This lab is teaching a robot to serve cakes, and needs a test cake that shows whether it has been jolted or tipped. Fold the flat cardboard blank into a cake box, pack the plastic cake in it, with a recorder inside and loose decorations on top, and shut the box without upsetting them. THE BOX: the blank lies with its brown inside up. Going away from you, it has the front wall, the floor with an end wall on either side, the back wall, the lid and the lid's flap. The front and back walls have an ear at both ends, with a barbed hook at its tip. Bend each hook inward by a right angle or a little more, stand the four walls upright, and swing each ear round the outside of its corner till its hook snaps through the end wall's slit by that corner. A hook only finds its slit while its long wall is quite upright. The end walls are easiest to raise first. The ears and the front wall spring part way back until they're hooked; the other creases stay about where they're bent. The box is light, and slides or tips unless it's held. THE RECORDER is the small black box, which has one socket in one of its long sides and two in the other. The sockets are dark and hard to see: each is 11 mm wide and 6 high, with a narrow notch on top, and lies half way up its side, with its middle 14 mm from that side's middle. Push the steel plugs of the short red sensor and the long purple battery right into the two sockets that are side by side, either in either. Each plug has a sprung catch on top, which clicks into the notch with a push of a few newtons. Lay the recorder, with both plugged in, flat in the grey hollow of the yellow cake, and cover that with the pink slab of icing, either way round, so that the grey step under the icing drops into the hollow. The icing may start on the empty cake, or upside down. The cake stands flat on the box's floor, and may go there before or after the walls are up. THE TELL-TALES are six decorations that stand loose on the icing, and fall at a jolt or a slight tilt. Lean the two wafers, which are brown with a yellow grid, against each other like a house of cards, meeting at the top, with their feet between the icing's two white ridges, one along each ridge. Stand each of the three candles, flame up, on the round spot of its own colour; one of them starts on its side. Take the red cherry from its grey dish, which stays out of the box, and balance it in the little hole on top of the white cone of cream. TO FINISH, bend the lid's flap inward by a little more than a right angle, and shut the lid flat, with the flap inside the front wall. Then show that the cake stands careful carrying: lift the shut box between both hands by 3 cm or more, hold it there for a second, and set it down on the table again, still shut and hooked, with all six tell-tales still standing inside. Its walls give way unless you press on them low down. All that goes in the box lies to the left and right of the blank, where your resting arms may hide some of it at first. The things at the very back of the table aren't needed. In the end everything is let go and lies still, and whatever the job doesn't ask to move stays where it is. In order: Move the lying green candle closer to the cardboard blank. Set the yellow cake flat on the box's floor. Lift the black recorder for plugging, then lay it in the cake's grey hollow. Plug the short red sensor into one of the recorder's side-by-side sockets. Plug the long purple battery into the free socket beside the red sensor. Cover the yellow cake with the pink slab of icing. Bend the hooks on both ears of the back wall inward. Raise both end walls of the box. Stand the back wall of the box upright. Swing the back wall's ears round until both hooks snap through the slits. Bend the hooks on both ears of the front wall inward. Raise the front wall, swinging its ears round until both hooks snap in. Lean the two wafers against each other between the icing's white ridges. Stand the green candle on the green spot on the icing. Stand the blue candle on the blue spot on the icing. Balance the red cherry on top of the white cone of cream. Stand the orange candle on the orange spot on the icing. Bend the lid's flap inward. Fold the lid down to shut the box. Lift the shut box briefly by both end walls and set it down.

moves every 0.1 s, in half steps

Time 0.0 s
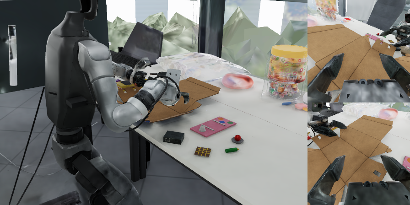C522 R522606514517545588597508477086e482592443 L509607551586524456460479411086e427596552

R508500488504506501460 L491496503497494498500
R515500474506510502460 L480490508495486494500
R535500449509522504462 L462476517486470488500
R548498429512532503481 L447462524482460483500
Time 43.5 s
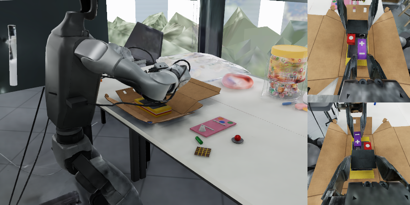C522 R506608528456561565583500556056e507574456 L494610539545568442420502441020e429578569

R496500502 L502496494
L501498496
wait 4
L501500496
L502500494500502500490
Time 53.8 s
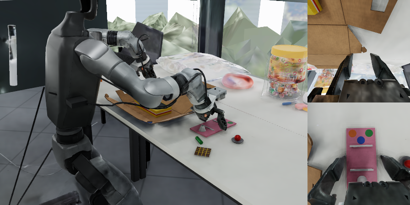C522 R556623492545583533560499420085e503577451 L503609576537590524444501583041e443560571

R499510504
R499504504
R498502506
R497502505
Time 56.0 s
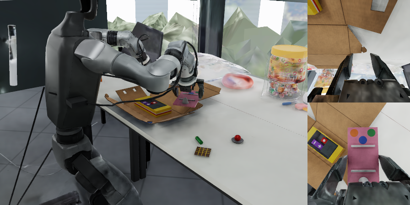C522 R532603511512583554597501476074e508565452 L503609576537590524444501583041e443560571

R376494590500400500490
R378520586500402500490
R382536584499404497490
R402548569499418497490
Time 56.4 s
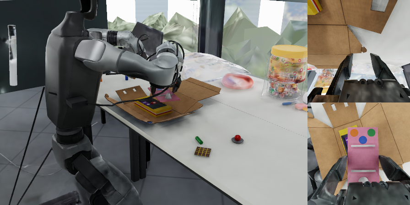C522 R510606527478583551594502535074e511565461 L503609576537590524444501583041e443560571

R423552556499432497490
R463546530502462497490
R487538515502482497490
R503518507504496498490
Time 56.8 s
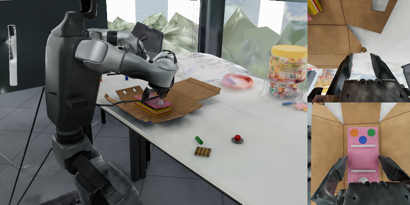C522 R502615531468584544583503555074e511569468 L503609576537590524444501583041e443560571

R503504507
R504494505
R504492505
R504494505
R503492507
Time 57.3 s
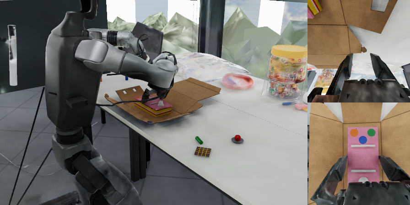C522 R502616531468583545583502556074e511569468 L503609576537590524444501583041e443560571

R504494505
R502494504
R501496503
hold
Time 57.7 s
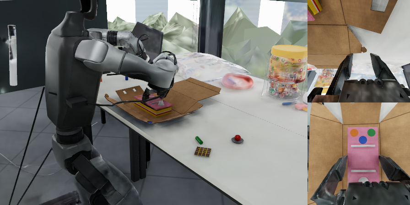C522 R503615532468583546583502556074e510569468 L503609576537590524444501583041e443560571

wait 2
R498504499501498498490
R497508501502496497490
R497510501
R496512499
R496510499
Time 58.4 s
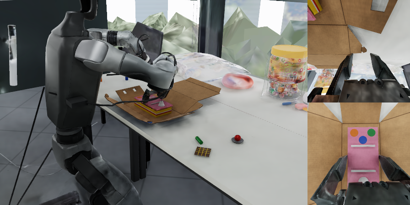C522 R503616532469583546582499557074e510570468 L503609576537590524444501583041e443560571

R496508499
R498506499
R498506499
R498504499499500502514
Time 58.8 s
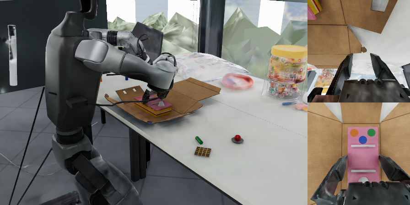C522 R503616532468583546582499557075e510570468 L503609576537590524444501583041e443560571

R498504499499500502512
R498504499499500502509
R498504499
hold
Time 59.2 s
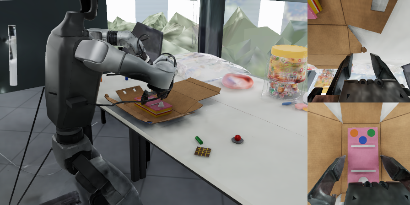C522 R503616532468583546582500557085e510570468 L503609576537590524444501583041e443560571

hold
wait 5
R502486497
R505472493
R515448486500492493500
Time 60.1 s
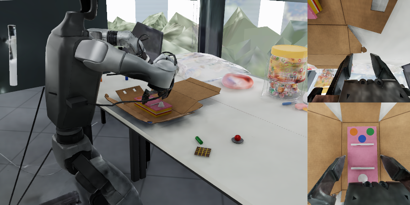C522 R504614531469584546582499557085e511568467 L503609576537590524444501583041e443560571

R520432482499484487500
R537446477494462469460
R552464477492442456460
R569484470488428443471
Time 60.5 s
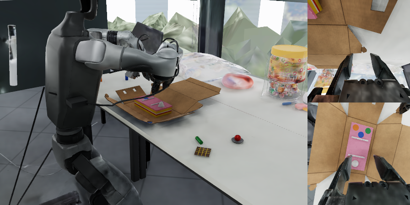C522 R510605528475590536563486576048e512560467 L503609576537590524444501583041e443560571

R580490465486424435490
R582496464486420432500
R584496465484420431500
R586502466484420431500
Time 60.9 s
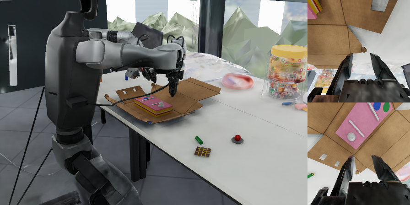C522 R524604522499597523512478597042e513556467 L503609576537590524444501583041e443560571

R587504465486420432500
R582508469486424435500
R576508470487426438500
R565512476489438449500
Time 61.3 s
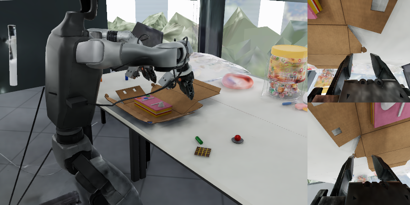C522 R538606518526594523459490591042e513555466 L503609576537590524444501583041e443560571

R558512479489450456500
R541520489494472474500
R529524496497488486500
R517516500
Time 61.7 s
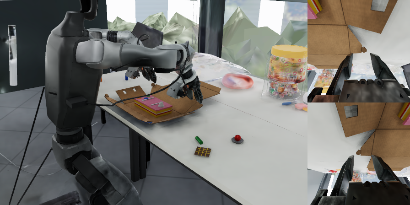C522 R544610516535590525442500582042e513556465 L503609576537590524444501583041e443560571

R512506501
R507498500
R506498499
R506498499
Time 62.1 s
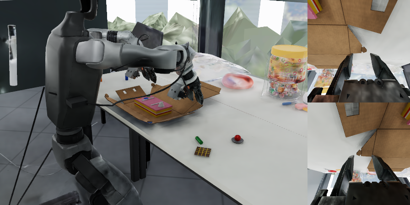C522 R544610516535590525442500582042e513556466 L503609576537590524444501583041e443560571

R506498499
R506498499
R503498499
hold
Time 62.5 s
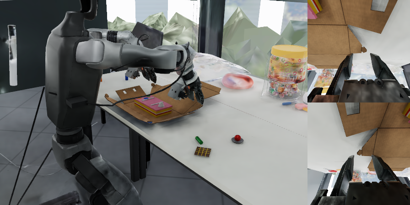C522 R545610516536590525443500582042e513556466 L503609576537590524444501583041e444560571

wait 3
R507510505 L505512503
R514522507 L510524510
R519528508 L510528514
R517528504 L505530513
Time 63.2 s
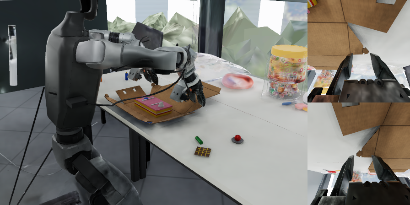C522 R547613518536590526443499582042e513558468 L505612577538590523444502583041e445561570

R509518501 L500520510
R504510498 L498512506
R501504498498500499460 L496506502501498503460
R500504500498500499460 L496506499501500503460
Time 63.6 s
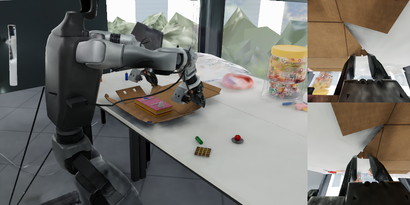C522 R548615517537590524444501583017e513558469 L505614578537590525443500582017e446562570

R497504501500500500473 L497506498501500503473
R494502505501498503493 L500504493498502499492
L496502502
L496502502
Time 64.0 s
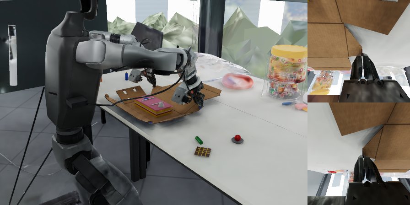C522 R548615518537589525443500582003e513559469 L505614578537590524443501582002e446562570

hold
R497500501497504493498 L497500501508496503498
R494498501493508486498 L497498501517492504498
R494494498489514473498 L494494498530484501498
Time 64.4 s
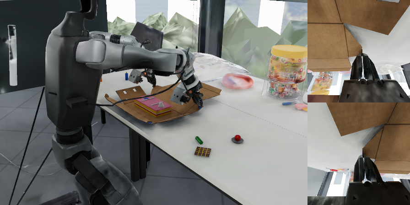C522 R548615518542588521446506584003e513560469 L505614577535588531441495581002e446563570

R492490497489518466498 L493490495538480497498
R491488496494520459498 L493486493543478490498
R491484496500520454498 L493484493542480485498
R489480495513512456498 L490480493535488473498
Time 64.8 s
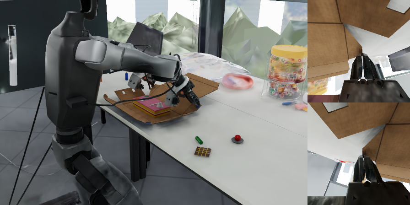C522 R545613517563576512458520588003e512564467 L503613575535576554433480571002e446568568

R487478494524502458498 L487480494528496463498
R487480491534490465498 L486480493519508457498
R487478491536484469498 L487480494514514454498
R488482492530484477498 L489482495510516463498
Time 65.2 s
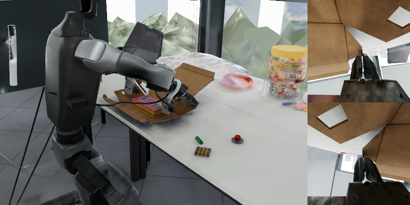C522 R543611515575560529457511590003e509568459 L501610574554560559432489573002e438572570

R492488494522486481498 L491486496509512472498
R495492497512492489498 L496490499506506485498
R498496499505496493498 L499494502504502491498
L498496503
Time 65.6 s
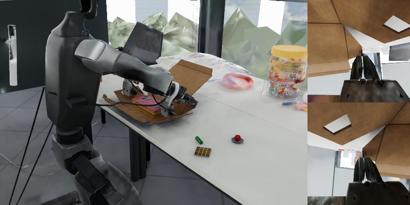C522 R542610515577554535454508588003e508569455 L500610573561554558435493575002e434573570

L501496503
L499496502
L501496503
L501496503
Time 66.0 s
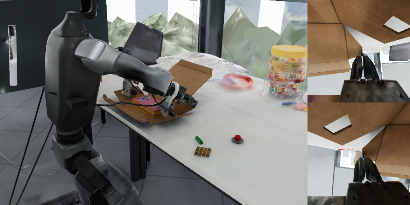C522 R542610515577553536453508588003e508569455 L500610573561553558435493575002e434573570

L501496503
L501496503
L501496503
hold
hold
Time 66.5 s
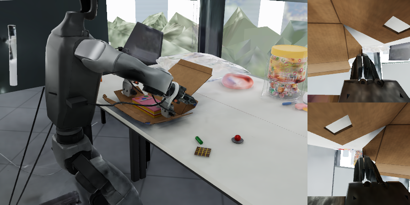C522 R542610515577553536453508588003e508569455 L500610573562553559435493575002e434573570

R501500498500500500522 L499498502500500500522
R501500498500500500522 L499498502500500500522
R499500502502500501515 L502500497499502502515
L504502491
